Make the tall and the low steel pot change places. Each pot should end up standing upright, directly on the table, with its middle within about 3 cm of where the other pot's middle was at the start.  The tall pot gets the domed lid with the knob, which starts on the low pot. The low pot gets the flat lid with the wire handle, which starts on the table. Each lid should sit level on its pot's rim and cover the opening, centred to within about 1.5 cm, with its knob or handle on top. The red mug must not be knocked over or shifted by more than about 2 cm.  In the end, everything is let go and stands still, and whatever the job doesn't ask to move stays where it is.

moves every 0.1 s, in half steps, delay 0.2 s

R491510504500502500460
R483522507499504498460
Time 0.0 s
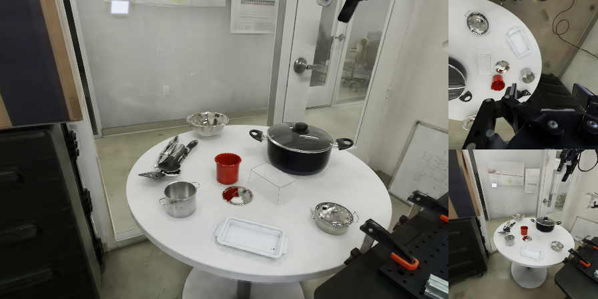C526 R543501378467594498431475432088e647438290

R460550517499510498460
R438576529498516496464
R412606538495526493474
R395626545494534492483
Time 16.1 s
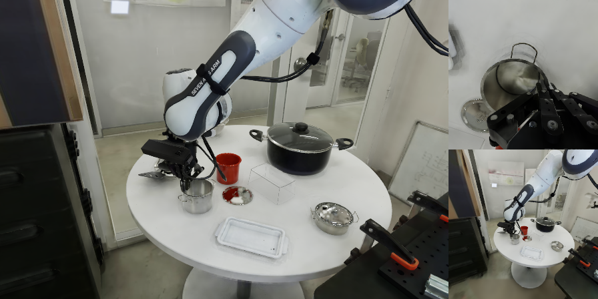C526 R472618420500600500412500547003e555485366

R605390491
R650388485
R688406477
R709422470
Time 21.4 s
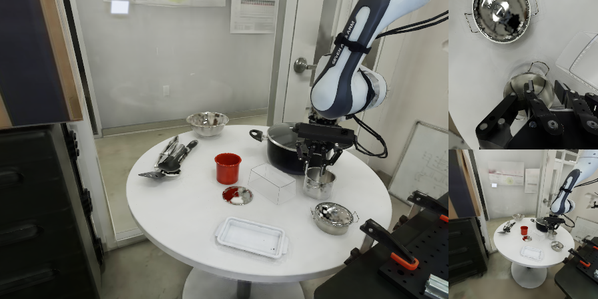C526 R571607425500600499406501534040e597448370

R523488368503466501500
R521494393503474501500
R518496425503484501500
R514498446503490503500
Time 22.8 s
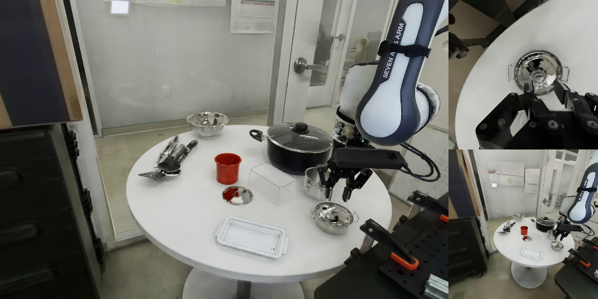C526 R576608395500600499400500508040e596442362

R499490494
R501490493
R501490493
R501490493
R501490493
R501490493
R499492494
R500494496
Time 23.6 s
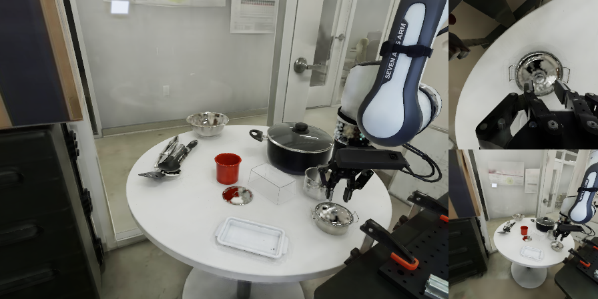C526 R577608395500600500400500508040e596441362

R498496496
hold
hold
hold
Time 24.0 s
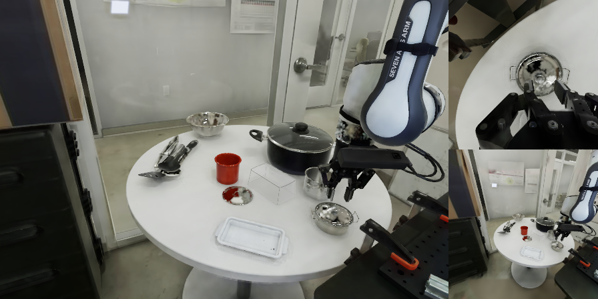C526 R577607394500600500400500507040e597441361

hold
R500512500
R502524499
R504536498
R504544498
R502548499
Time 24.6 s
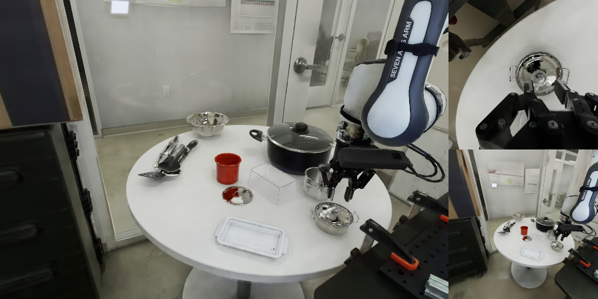C526 R577607394500600501400499507040e596441361

R501546502
R498544505
R497536508
R495536509
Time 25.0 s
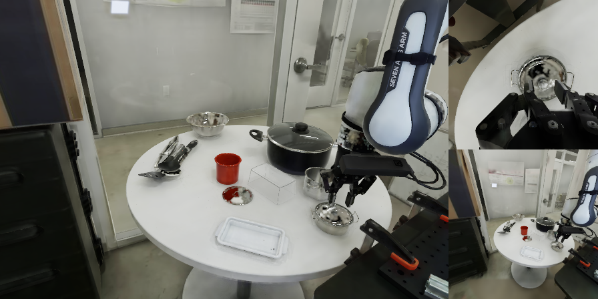C526 R578611393499600501400499507040e594444364

R495536509
R495536509
R497532508
R497528508
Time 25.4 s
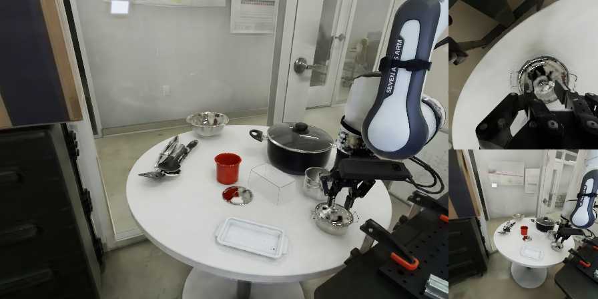C526 R578614393499600500400499507040e592446367

R497522508
R497520508
R496518506
R498514505
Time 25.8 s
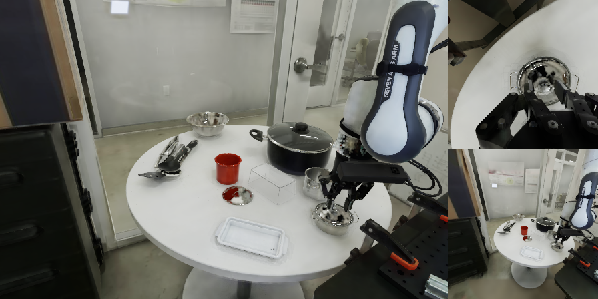C526 R578615393499600500400499507040e591448368

R497512503
R497510503
R497510503
R497510503
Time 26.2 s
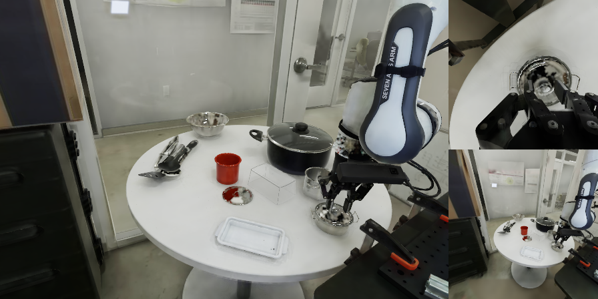C526 R578616394500600500400500507040e591448369

R497510503
R497510503
R499510503
R499508503
R501506502
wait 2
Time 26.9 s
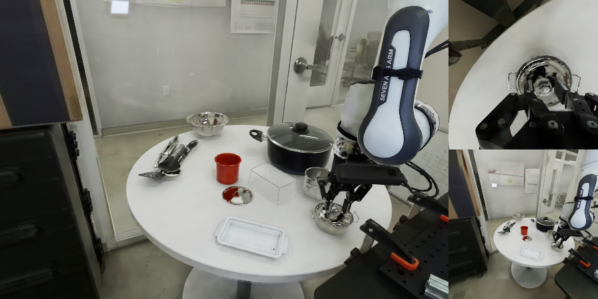C526 R577617394500600500400500508040e590449369

hold
hold
R500498500500500500460
R500498500500500500460
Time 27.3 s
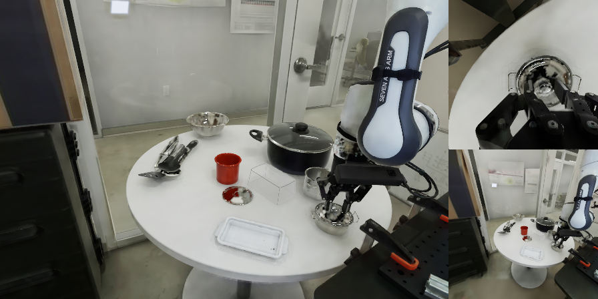C526 R577617394500600500400500508040e590450370

R500498500500500500463
R502498499499500498473
R503500497499500498482
R503498497499500498482
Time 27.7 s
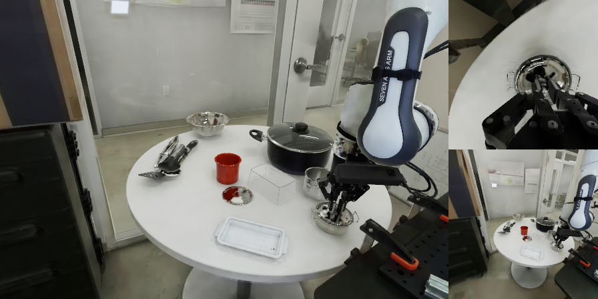C526 R577617395499600501400499508018e590450370

R504484498499500498482
R504468498
R532446514499494498490
R560424528497486499490
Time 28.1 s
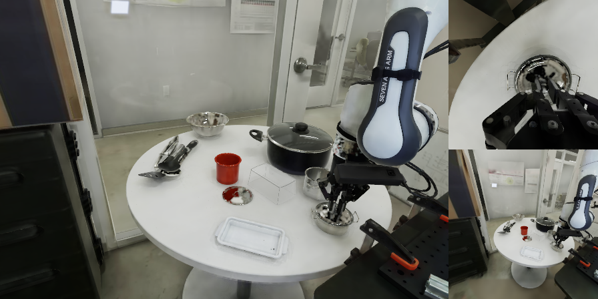C526 R577617395500600501400500508018e591449369

R608426553497462499490
R648434571498440501490
R657474569500430500490
R646514565499426498490
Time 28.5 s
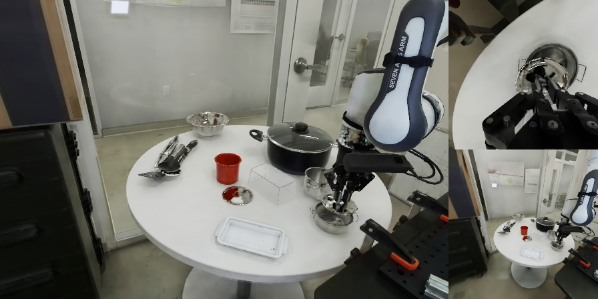C526 R584611401500600500400500498018e599445368

R601554546497438499490
R560586533497452499490
R526592519497468499490
R508586514498480501490
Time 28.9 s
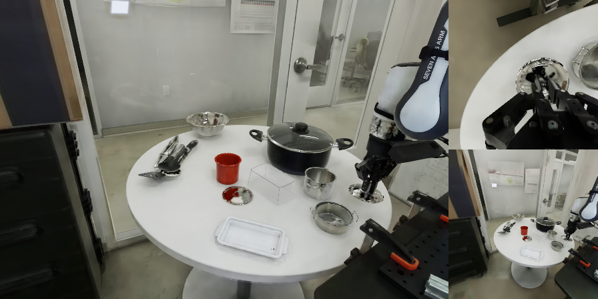C526 R606611410500600501405500469018e615446372

R500566511498486501490
R498548512500488500490
R499526513502490499490
R501510513503492501490
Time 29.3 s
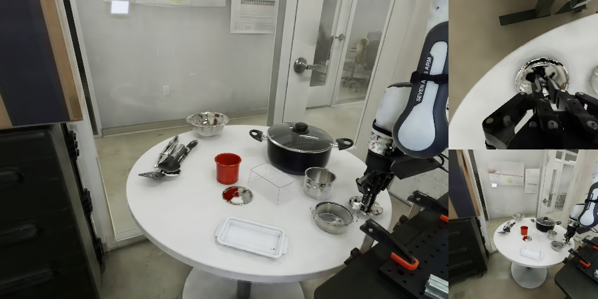C526 R608623410500600499408500462018e614455382

R500502511503492501490
R501498508503494501490
R501496508503494501490
R502498506503494501490
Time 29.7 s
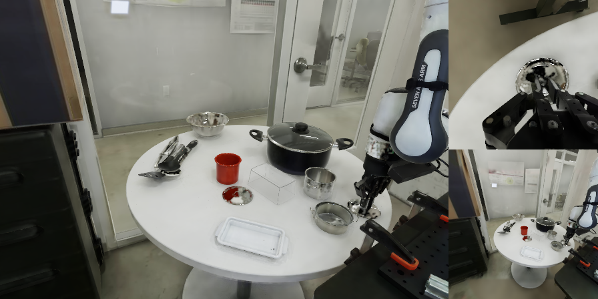C526 R608626411500600499408500461018e613459385

R502498506503494501490
R502498506502494499490
R500498504500494500490
R500496504500494500490
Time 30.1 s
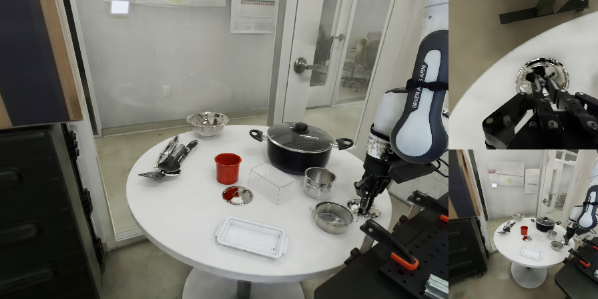C526 R608626411500600499408500461018e613459385

R500496504500494500490
R500496504500494500490
R500496504500494500490
R500496504500494500490
R500496504500494500490
R500496504
hold
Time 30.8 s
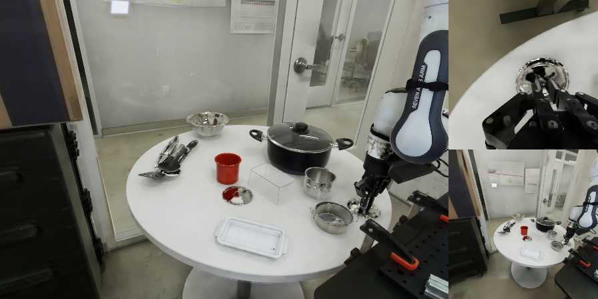C526 R608626412500600500409500460018e612459385

hold
hold
hold
hold
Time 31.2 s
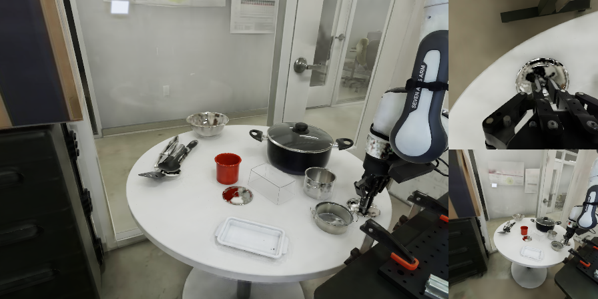C526 R608626412500600500409500458018e612459385

R501498497500500500522
R502496499500500500522
R502496499500500500522
R502494499500500500514
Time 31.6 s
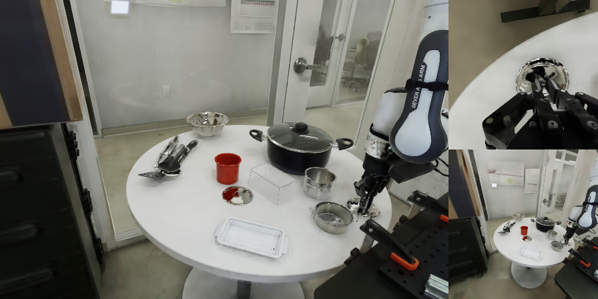C526 R608626412500600500409500458026e613459385

R502482499500500500505
R499468498
R484440487500498500500
R469414474500494500500
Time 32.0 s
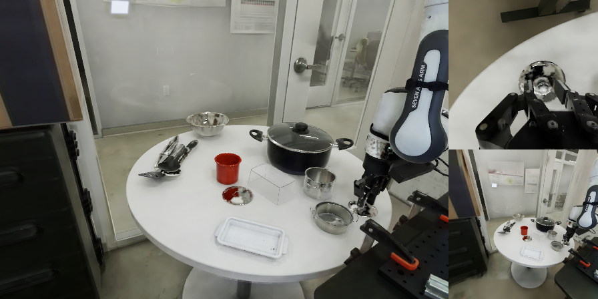C526 R608625412500600500409500458040e613457383

R433408442500478500500
R404412415500462500500
R382432394500446500500
R369454384499438498500
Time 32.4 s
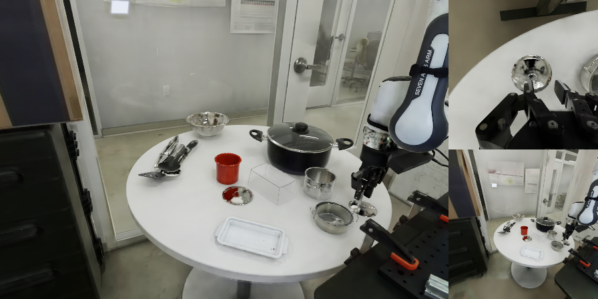C526 R602617410500600500412500452040e612451378

R381472392501442497500
R397484407501450497500
R419494428502464499500
R434502444503476503500
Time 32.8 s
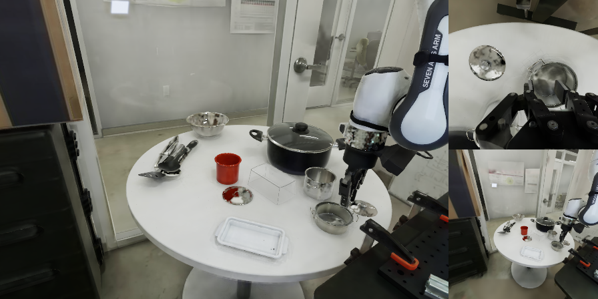C526 R582612395500600499431499427040e601445369

R455506463503488503500
R470512471
R484512483
R493510490502506504500
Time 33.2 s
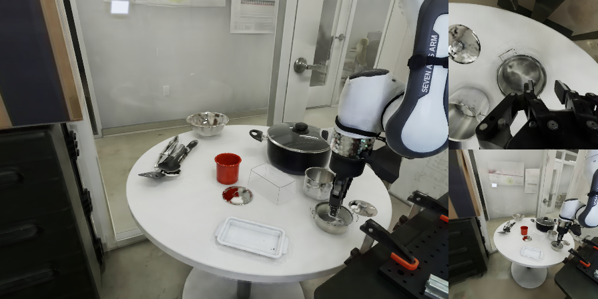C526 R571612386501600500445501417040e591445364

R498508494502508504500
R499506498502508504500
R498506496501508502500
R498504496501508502500
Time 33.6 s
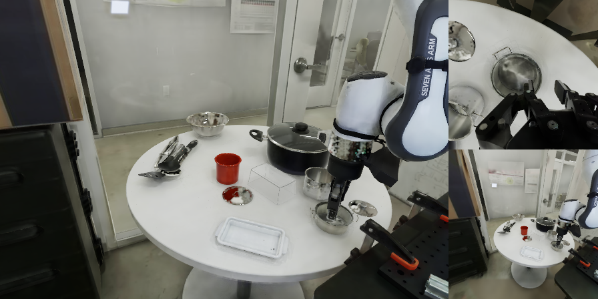C526 R571612385501600500445501416040e588445363

R498504494501508502500
R498504494501508502500
R498504494501508502500
R498504494501508502500
R498504494501508502500
R496504495499506503500
R498504496
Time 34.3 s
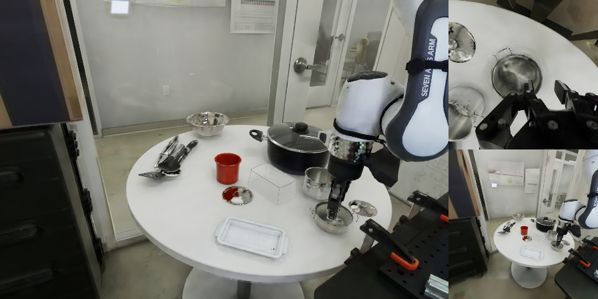C526 R571612385501600500444501417040e588446363

hold
hold
hold
hold
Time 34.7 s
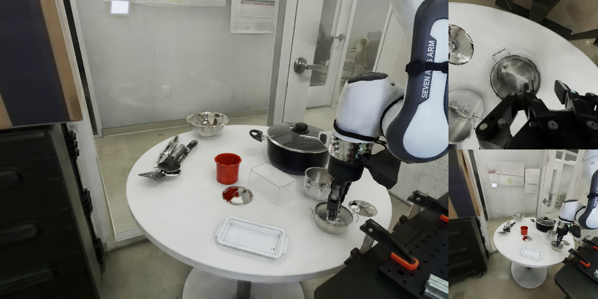C526 R571613385501600500443500418040e587446363

R499514503
R501528506
R501540506
R502546510
R501546513
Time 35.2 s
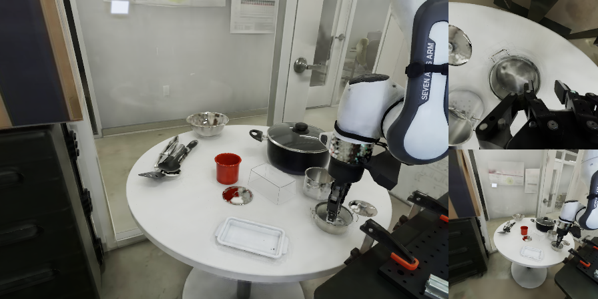C526 R571615384500600499442499418040e586448365

R501542513
R498536512
R498526512
R498524512
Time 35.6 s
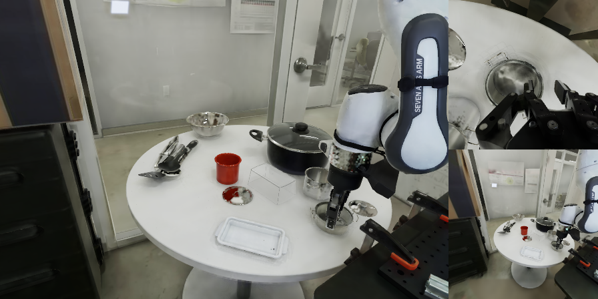C526 R571620385499600498442498418040e582453369

R498522512
R498522512
R498518512
R498512512
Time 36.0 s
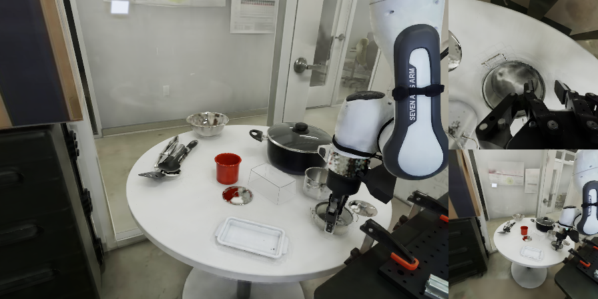C526 R571623385499600498442498418040e580456370

R498508512
R498504512
R498502512
R500502509
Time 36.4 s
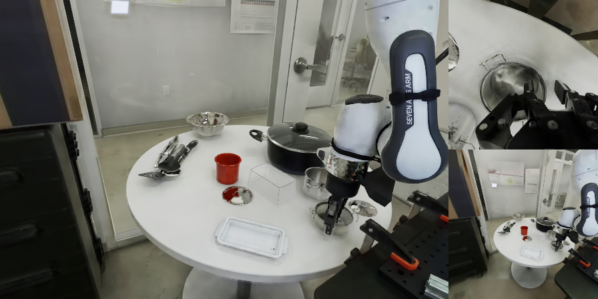C526 R571624385499600498443498418040e578458371

R500502509
R500502509
R500502509
R500502509
R499502507
R498502505
hold
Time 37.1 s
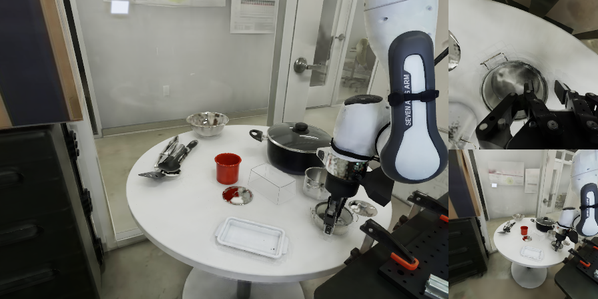C526 R571624386500600499443499418040e577458370

hold
hold
hold
hold
